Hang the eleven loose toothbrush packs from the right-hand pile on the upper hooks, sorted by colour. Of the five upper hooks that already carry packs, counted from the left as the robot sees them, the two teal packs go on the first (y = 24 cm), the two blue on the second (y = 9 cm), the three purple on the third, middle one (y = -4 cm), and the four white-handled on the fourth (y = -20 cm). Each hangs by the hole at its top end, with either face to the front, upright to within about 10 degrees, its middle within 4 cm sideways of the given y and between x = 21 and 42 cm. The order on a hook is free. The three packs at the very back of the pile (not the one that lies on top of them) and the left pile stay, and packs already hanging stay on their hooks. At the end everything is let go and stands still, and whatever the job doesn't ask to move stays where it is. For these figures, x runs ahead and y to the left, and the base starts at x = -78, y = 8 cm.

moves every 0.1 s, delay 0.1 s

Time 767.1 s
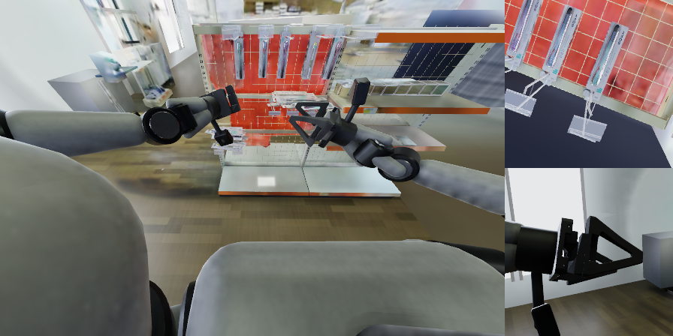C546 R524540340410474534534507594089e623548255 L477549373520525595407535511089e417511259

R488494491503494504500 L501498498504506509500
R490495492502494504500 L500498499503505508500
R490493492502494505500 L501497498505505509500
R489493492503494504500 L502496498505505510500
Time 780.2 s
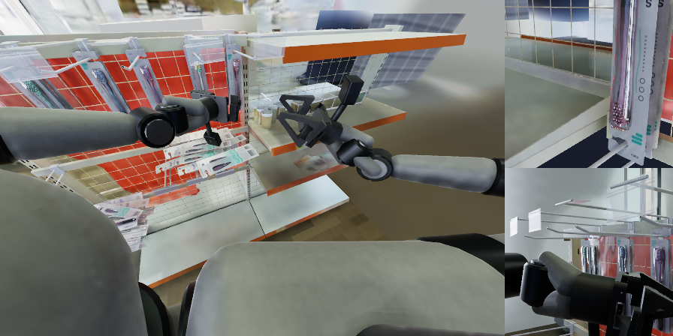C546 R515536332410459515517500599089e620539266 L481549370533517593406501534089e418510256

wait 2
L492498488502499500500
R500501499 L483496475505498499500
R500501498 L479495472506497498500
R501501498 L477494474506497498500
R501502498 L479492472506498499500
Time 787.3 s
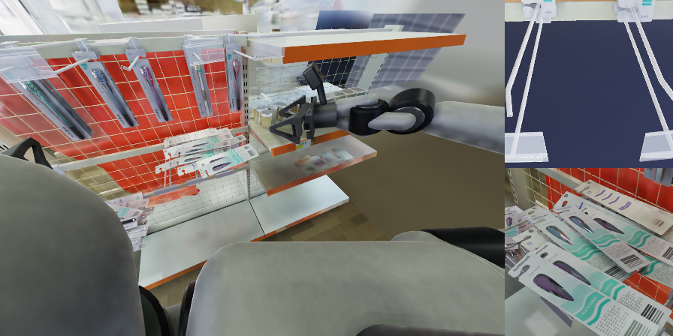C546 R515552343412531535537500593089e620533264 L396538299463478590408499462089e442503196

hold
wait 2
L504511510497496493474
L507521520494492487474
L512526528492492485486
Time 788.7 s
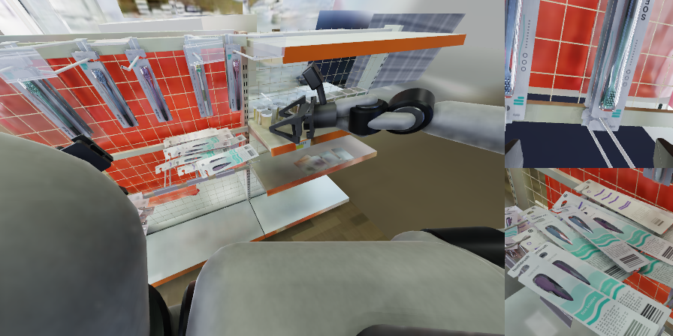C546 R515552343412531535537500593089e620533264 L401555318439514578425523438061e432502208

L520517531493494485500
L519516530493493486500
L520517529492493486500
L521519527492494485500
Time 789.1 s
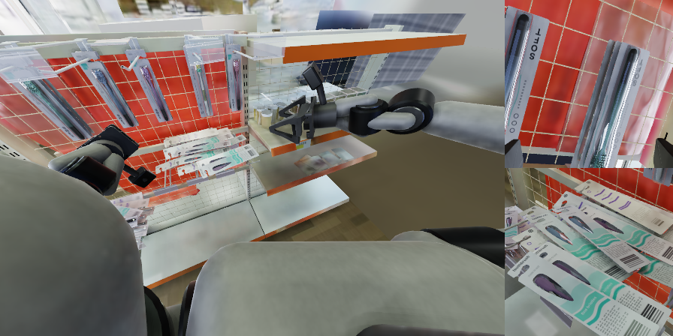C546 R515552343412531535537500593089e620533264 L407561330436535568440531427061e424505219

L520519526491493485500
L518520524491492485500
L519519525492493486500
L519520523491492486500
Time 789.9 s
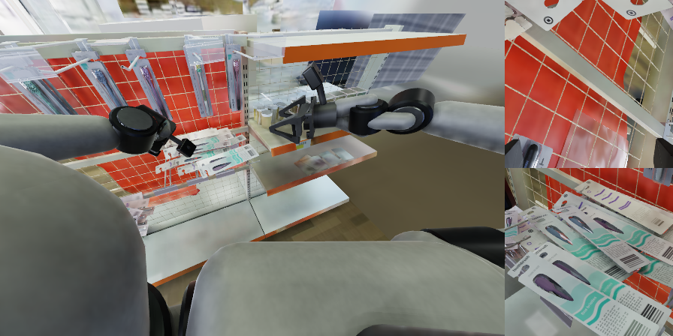C546 R515552343412531535537500593089e620533264 L422576349448575540473530409061e417510251

L521513524493492486500
L523512525493492486500
L521520520491491486500
L521521518491491485500
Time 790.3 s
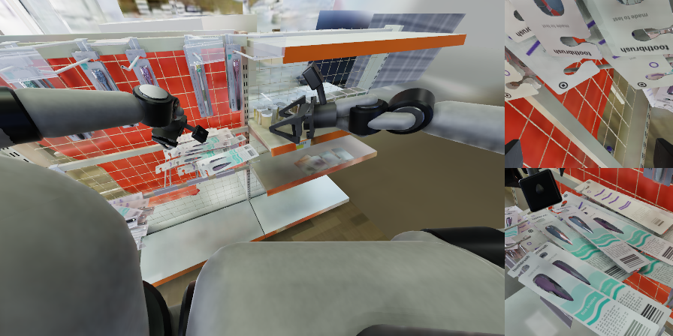C546 R515552343412531535537500593089e620533264 L430581359461588526491524403061e419514265

L522517520492492485500
L521515521492492486500
L521516519491492486500
L516512511494496491500
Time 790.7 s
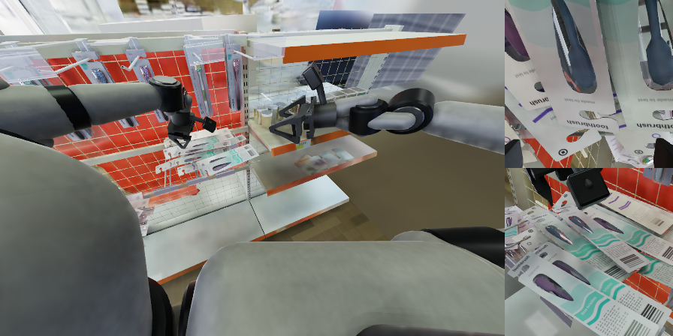C546 R515552343412531535537500593089e620533264 L437587367478597511508513401061e422520277

L513510510495497493500
L513509511495496491500
L512508513495495491500
L510507506496498494500e511501512
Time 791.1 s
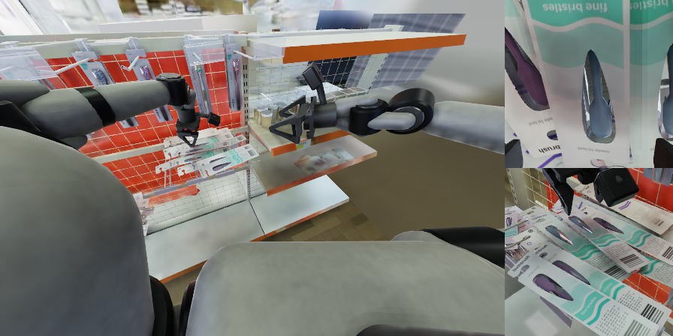C546 R515552343412531535537500593089e620533264 L442590372490599504516505401061e425525284

L508507505497498496500e510498509
L506504507498498496500
L506501509499498496500
L505503506498498496500
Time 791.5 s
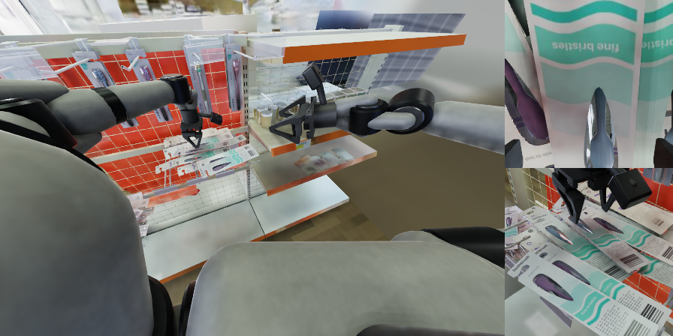C546 R515552343412531535537500593089e620533264 L445592374497600499520499402061e429526288

L505507503497498496500
L505507504497498496500
L505505504498499497500e509497506
L503503502e507495504
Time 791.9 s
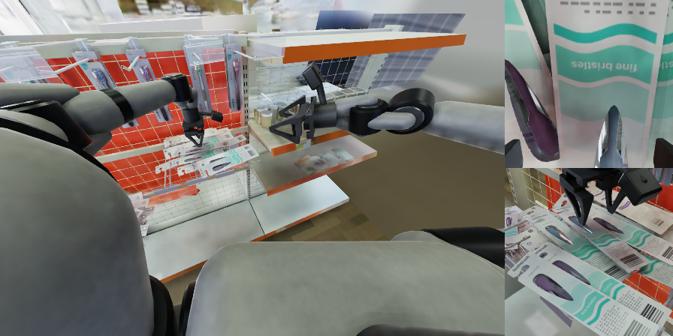C546 R515552343412531535537500593089e620533264 L447594375504600495524494403061e431528290

L501499502
L500497503
L499498503
L499499502
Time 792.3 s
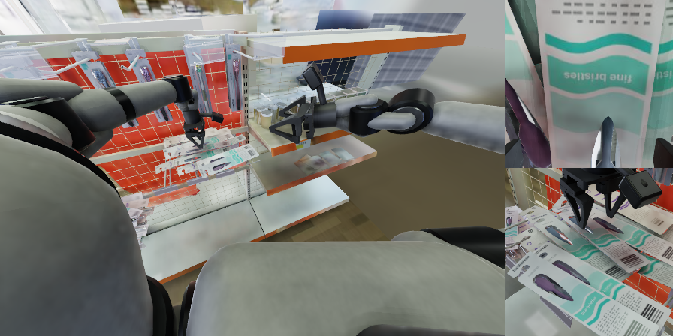C546 R515552343412531535537500593089e620533264 L447595375505600494524493403061e432527291

L499499502
L499499502
hold
hold
hold
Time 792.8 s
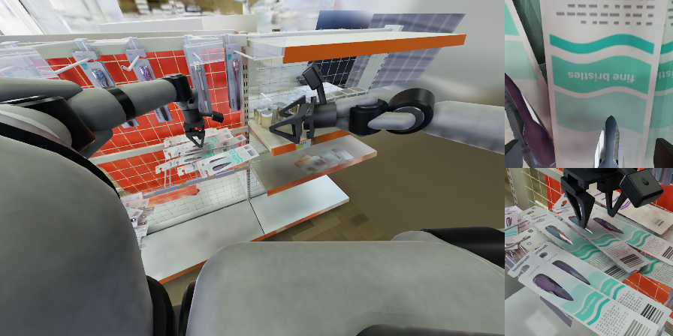C546 R515552343412531535537500593089e620533264 L447595376505600494523493403061e432526291

hold
L502502497499500499500
L503504494
L502508495
L501512496
L498510497
L499511496
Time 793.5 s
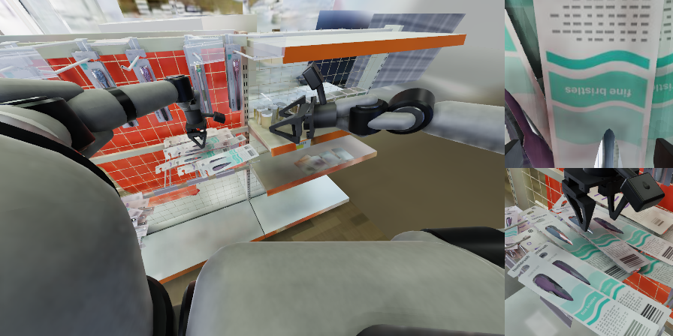C546 R515552344412531535537500593089e620533264 L449596375505600495522494403061e432527291

L499511496e502498500
L499512496e503498501
L498508498
L500504501
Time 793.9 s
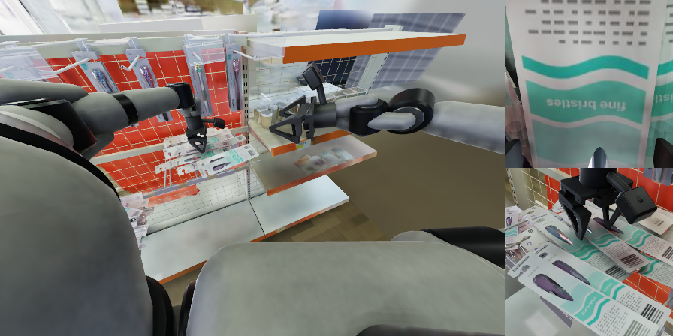C546 R515552344412531535537501593089e620533264 L448600374504600493523493403061e432527291

L501507499
L500506499
L500504498
L500504498
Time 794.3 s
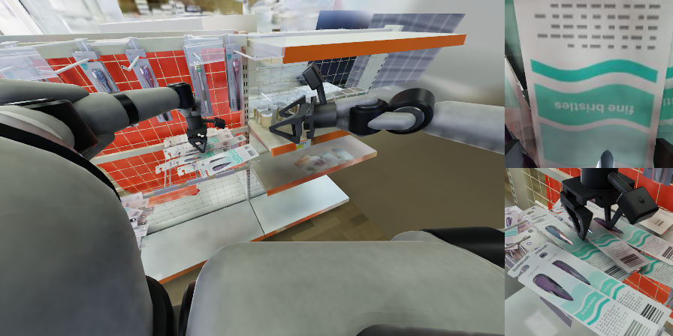C546 R515552344412531535537501593089e620533264 L448600374504600495523494403061e432527291

L500504498
L500504498
L500504498
L500503499
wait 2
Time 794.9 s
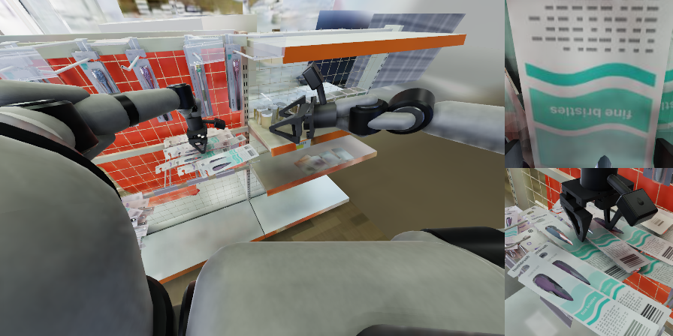C546 R515552344412531535537501593089e620533264 L448601374505600494523493403061e432527291

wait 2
L500500500500500499495
L500500500500500499495
L499500500500500500490
L499500500500500500493
hold
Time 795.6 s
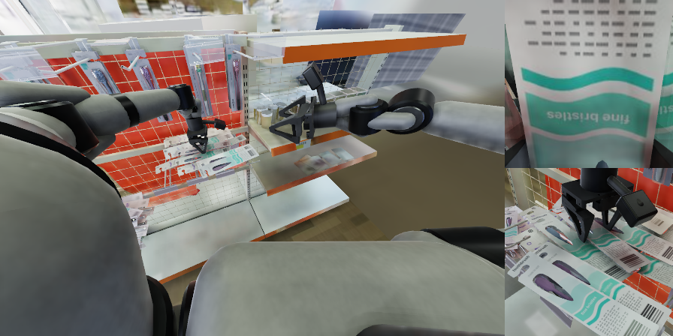C546 R515552344412531535537501593089e620533264 L449602374506600494523492403052e432528291

hold
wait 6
R500497497501499504500 L500492501500500500495
R500495494502497508500 L500483501500500500495
R501494492503497510500 L502482504506503501495
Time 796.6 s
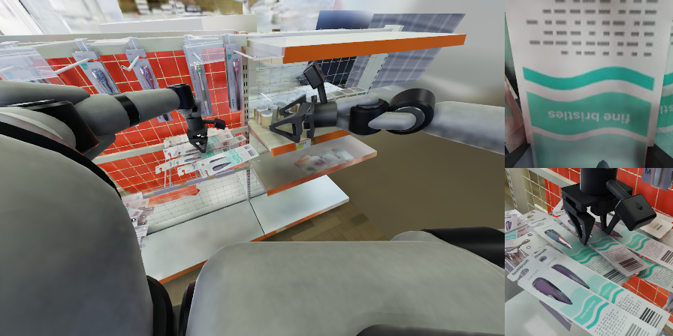C546 R515550344411527536537501593089e620534264 L449601374506600493523492403047e432527291

R500497489502496509500 L504483508513506502500
R499496489502496510500 L505490505516508503500
R499496490503496510500 L503494502515509505500
R499498489503496510500 L498491496514509507500
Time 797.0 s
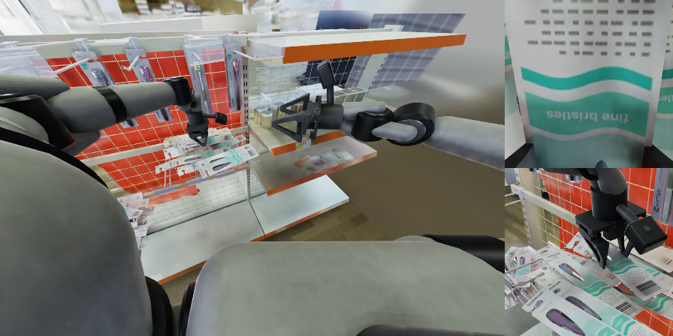C546 R515547341406513533533502594089e621539260 L451595377503599510514510402046e429524286

R500498489503496510500 L495485494514509509500
R500497489502495509500 L490477491513509513500
R500497490502496509500 L487474489511508514500
R499496490503496510500 L486472486510507515500
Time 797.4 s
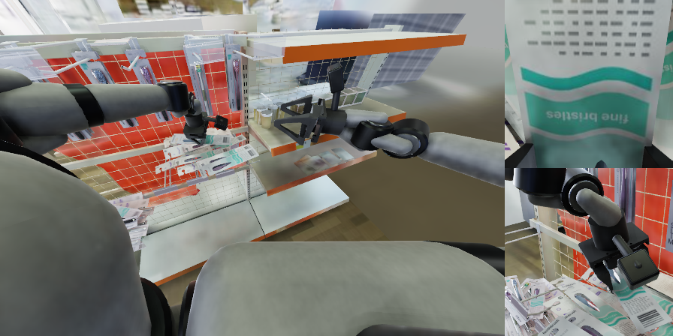C546 R516544338404498529529503596089e622543258 L450589374492596528498528404046e424518278

R499497488503496510500 L482471484509507517500
R499498488503496509500 L480471482508506518500
R499497488503495509500 L479471482507505517500
R499497489503495509500e501500503 L479473480507505517500
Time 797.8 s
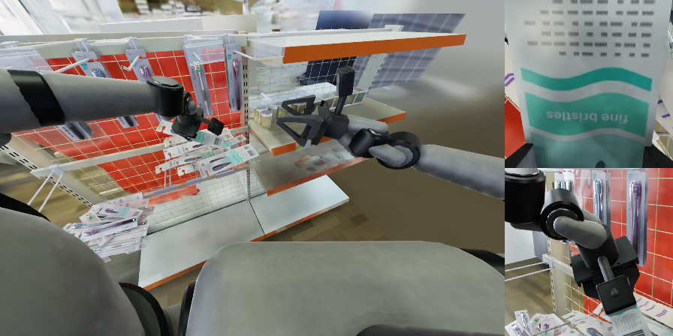C546 R516541335405483525524502597089e622546257 L444579367474588540479536409046e423510268

R499497489503496510500e501497505 L478476479506505517500
R497492487504495509500 L478479478506505517500
R496490487505495509500 L478480479507506517500
R497495488503495509500 L479484478507506517500
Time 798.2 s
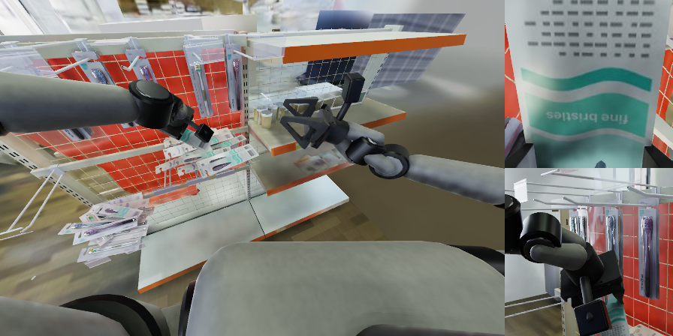C546 R517538332407469520520501598089e622546258 L435570359458575551463536415046e422505256

R498498489502495509500 L479486480507506517500
R499499493501497506500 L480489480507507516500
R499502496 L481490481507508516500
R499502497e501495503 L481493481508508515500
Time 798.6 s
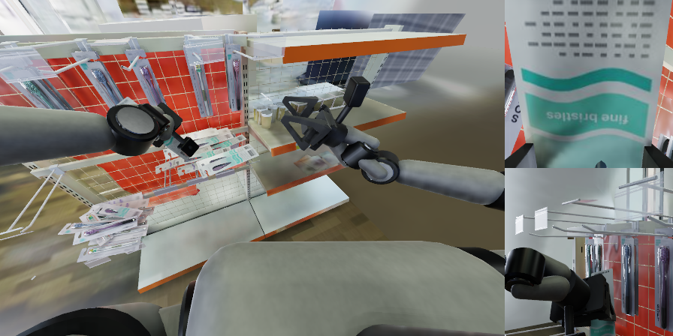C546 R516536329410460514516500599089e622545261 L426565351446558561446532422046e421503244

R500502498e501495503 L482495482508509515500
R498498495 L482497482508509515500
R497498494 L482497483508508515500
R499502497 L482497483509508514500
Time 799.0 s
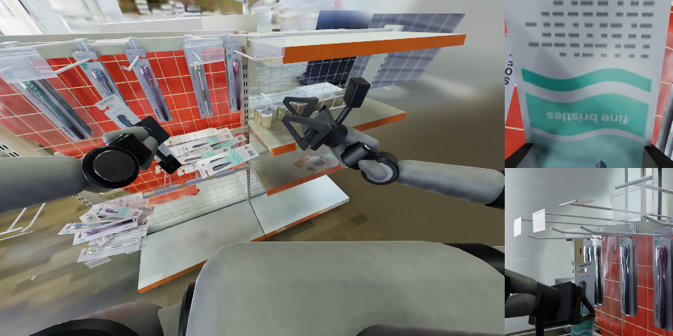C546 R517536329410459515516501599089e622544261 L419565343444539573430525433046e421505233

R499502498 L481496484510508514500
L479495483509507515500
L481494483508508515500
L482489484508507515500
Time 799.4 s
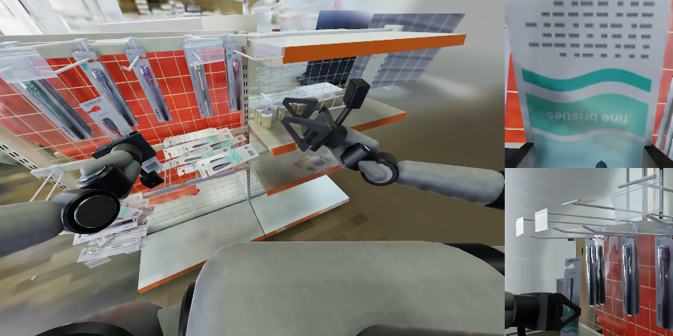C546 R516537329410459515516501599089e622544261 L412564337448519583418515445046e422507225

L484486486507505513500
L489487489506504510500
L494487493505503506500e501497494
L496489495503501504500e502495496
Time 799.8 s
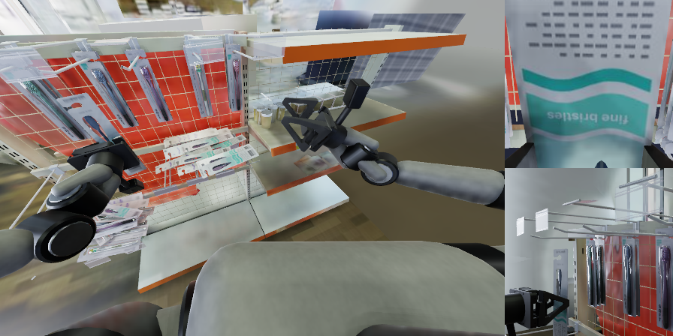C546 R516536329410459514516501599089e622544261 L406559332452503588412504452046e423509219

L497496493501501503500
L496504490
L497496494501501502500
L499493497502501503500
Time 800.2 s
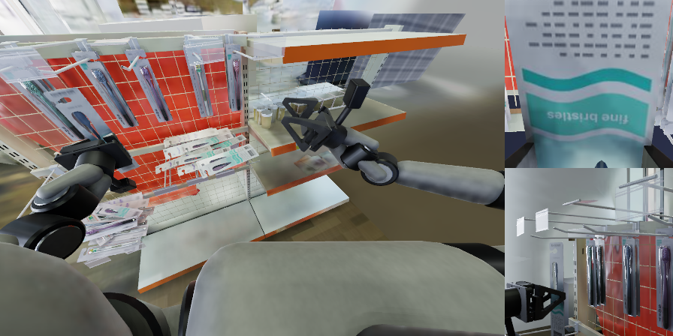C546 R516536329410459514516501599089e622544261 L405556331453499588412502453046e424508217

L500492498502501503500
L499493497
L499496498
L501498500e501496502
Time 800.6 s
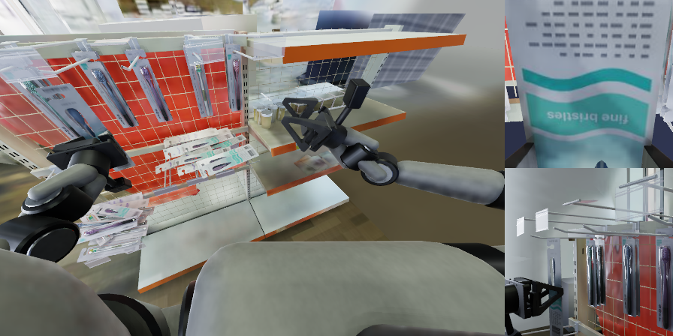C546 R516536329410459514516501599089e622544261 L404554330453497588412500453046e424508216

L502498501e501496503
L504503498
L503503497
L503501499
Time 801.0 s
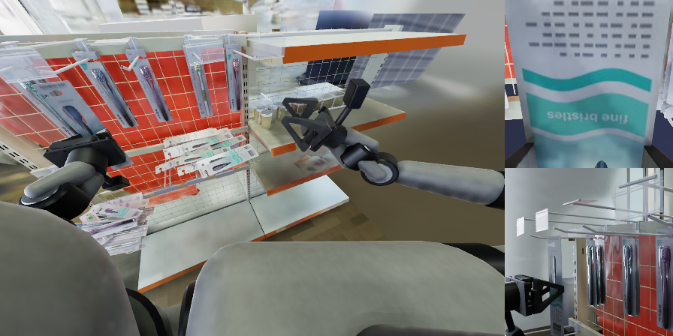C546 R516536329410459514516501599089e622544261 L403553330453497588412499453046e424507216

L502498501
L502499500
hold
hold
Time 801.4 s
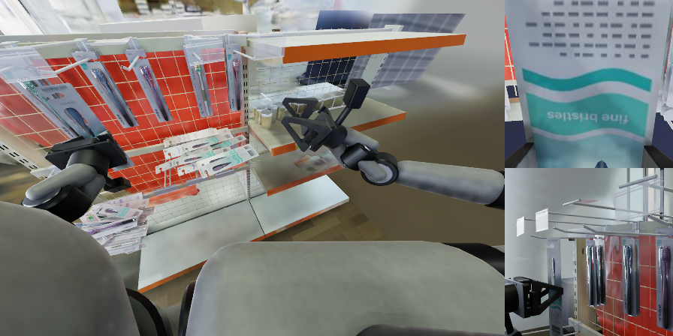C546 R516536329410459514516501599089e622544261 L404553330453497588412499453046e425507216

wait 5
L500496497
L500493494499500500500
L499488495
L498483498
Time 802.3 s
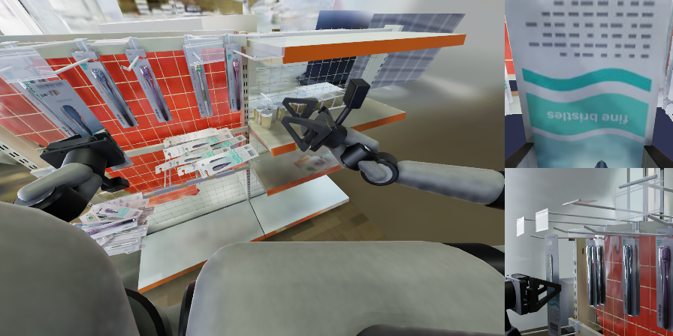C546 R516536329410459514516501599089e622544261 L405551328454497589411499454046e426506213

L498480500
L498482499
L498491499
L498499499
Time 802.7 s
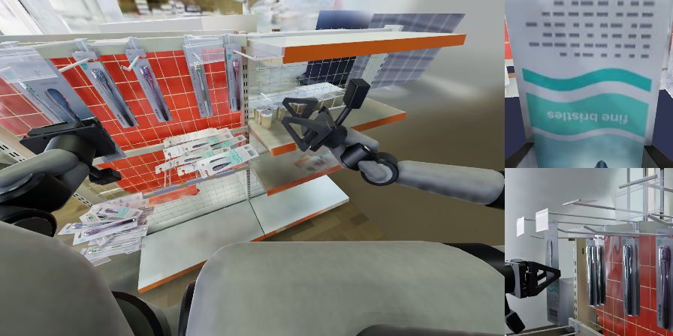C546 R516536329410459514516501599089e622544261 L405543328454496589411499454046e429506208

L499503500
L499504500
L499503500
L499502500
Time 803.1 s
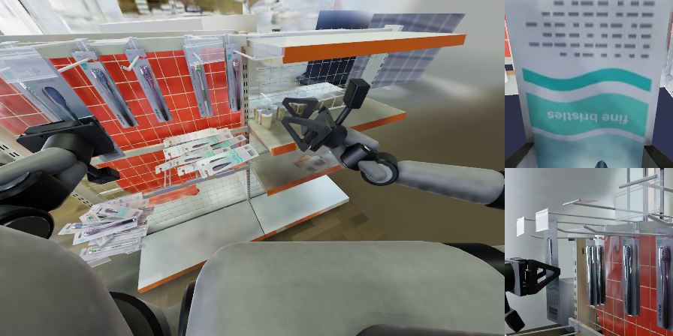C546 R516536329410459514516501599089e622544261 L404543328454496589411499454046e429506207

hold
hold
L498502503
L497503507499499499500
L497502509
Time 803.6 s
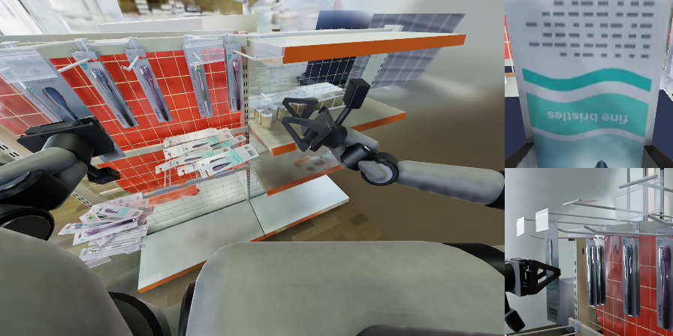C546 R516536329410459514516501599089e622544261 L404543329454497589411499454046e429506207

L496501509
L496501506
L497502506
L498504506
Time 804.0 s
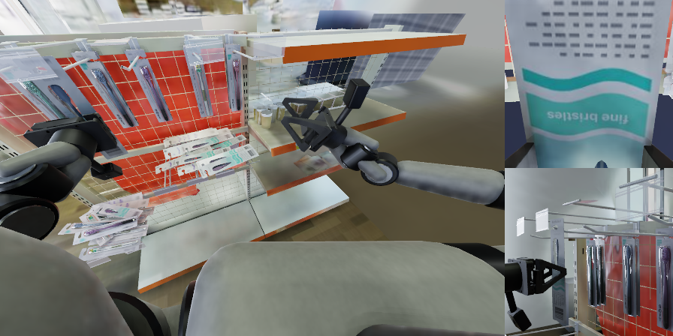C546 R516536329410459514516501599089e622544261 L404543332454498589411500454046e427506210

L498506506
L499503504
L498501502
L498500500
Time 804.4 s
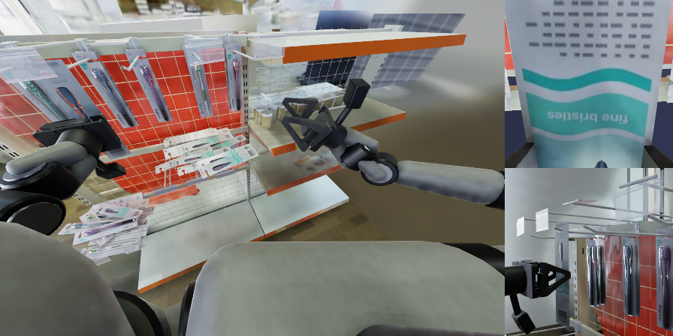C546 R516536329410459514516501599089e622544261 L404545334454498589411499454046e426506213

L498500500
L498499500
hold
hold
R500505505498502493500
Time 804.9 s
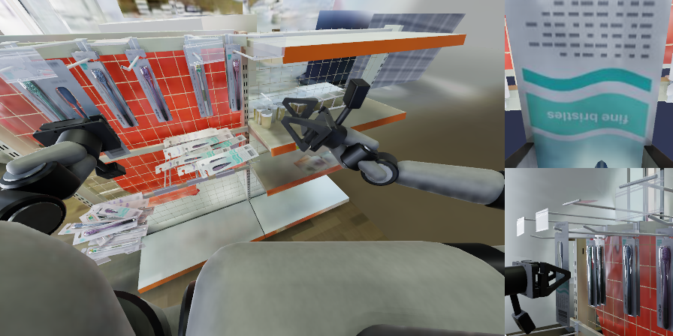C546 R516536329410459514516501599089e622544261 L404545334454498589411499454046e426506213

R499510511496504486500 L498499501501500500500
R501510515496506484500 L498502508
R501509514496507484500 L498505514
R501509514496507485500 L495505524500503500500
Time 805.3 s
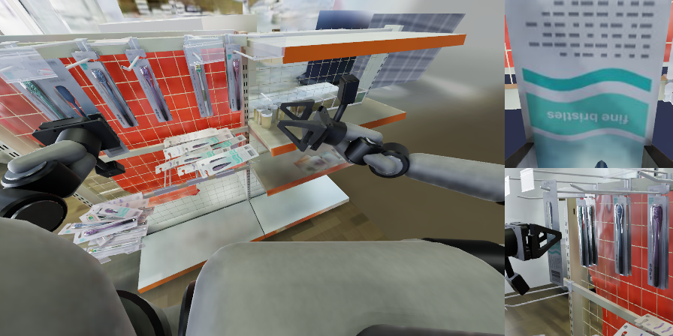C546 R515541332405477520519503598089e623544259 L402545335453497588412500453046e425506216

R502508513497506486500 L490503532500506500500
R502505510498504490500 L493503526500506500500
R502505511498505490500 L494505523500505500500
R503507514497506489500 L495504524499506500500
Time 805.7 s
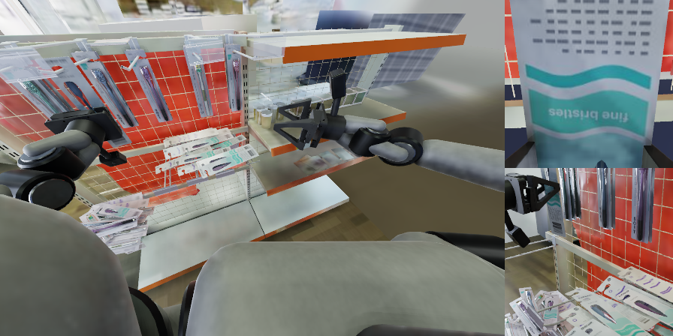C546 R514545335403496525525503597089e623542258 L398545346458496591409500458046e421506226

R503505512497505490500 L494502522500505500500
R502504512497505490500 L497504517499505500500
R502505511497504491500 L497505515499504500500
R502504510498504492500e497497505 L497502513500503500500
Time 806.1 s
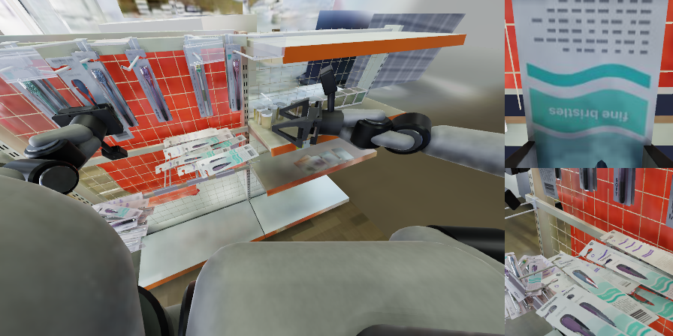C546 R515548338405511530530502595089e622538260 L395546354463496593407500463046e419507233

R502504509498504493500e497501503 L499503510499503500500
R503507507497503497500 L500503506
R503511507496503496500 L501501503
R503507508497504494500 L502503501
